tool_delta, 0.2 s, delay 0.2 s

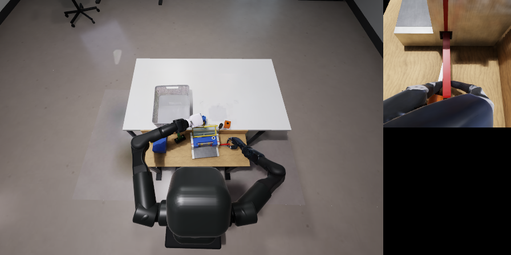R 294 1166 356, -65 76 -6, -10 0 100, 11, tips -17 100 164, -18 131 177, -22 93 113, -40 97 114, -58 100 109. L 41 954 437, -12 93 36, 96 1 28, 0, tips -11 118 153, -11 146 160, 3 107 105, 22 112 108, 41 115 108. Camera 1116, 1 92 40, 100 -1 0

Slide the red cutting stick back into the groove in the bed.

R529503515499496499489t500500500i500500500 L500500500500500500500t500500500i500500500
